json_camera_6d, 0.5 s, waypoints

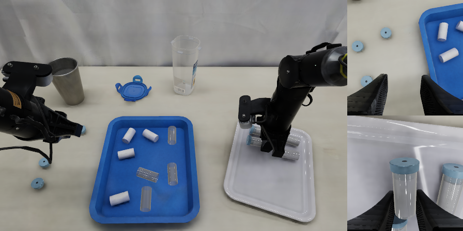R 229 69 589, -1 69 72, 22 -70 68, 22. L -228 27 459, 7 26 96, 98 16 -12, 36. Camera 506, 1 -68 -73
{"right": {"position": [0.229, 0.069, 0.589], "rotation": [-0.976, -0.167, 0.141, 0.218, -0.704, 0.676], "gripper": 0.022}, "left": {"position": [-0.228, 0.027, 0.459], "rotation": [0.187, -0.952, 0.241, 0.980, 0.162, -0.119], "gripper": 0.036}}

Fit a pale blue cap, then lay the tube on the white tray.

{"right": {"position": [0.228, 0.078, 0.592], "rotation": [-0.977, -0.167, 0.133, 0.213, -0.701, 0.681], "gripper": 0.000}, "left": {"position": [-0.253, 0.034, 0.451], "rotation": [0.147, -0.937, 0.316, 0.989, 0.137, -0.053], "gripper": 0.036}}
